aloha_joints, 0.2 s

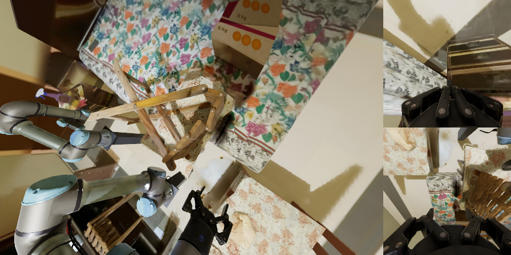R joints 23 -114 104 -92 -64 -62, 372 -584 1004, 47 2 -88, 2 100 3, 87. L joints 177 -32 120 -212 -118 35, 19 931 457, 48 46 -75, -70 71 0, 0. Camera 555 -513 1458, -6 28 -96, 54 -80 -27
[3.090, -0.556, 2.102, -3.699, -2.052, 0.609, 0.00, 0.402, -1.986, 1.821, -1.610, -1.117, -1.077, 1.00]

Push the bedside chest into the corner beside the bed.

[3.063, -0.553, 2.082, -3.694, -2.038, 0.584, 0.00, 0.402, -1.986, 1.821, -1.610, -1.117, -1.077, 1.00]
